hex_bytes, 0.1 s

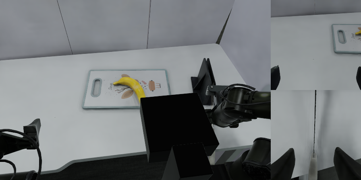R 266 566 352, 13 93 35, 99 -10 -10, 50. L -283 404 243, -6 50 86, 100 3 5, 100. Camera 659, 0 76 66, 100 0 0

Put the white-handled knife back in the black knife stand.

7E37FA8137FE8148037E9800800800800800800000
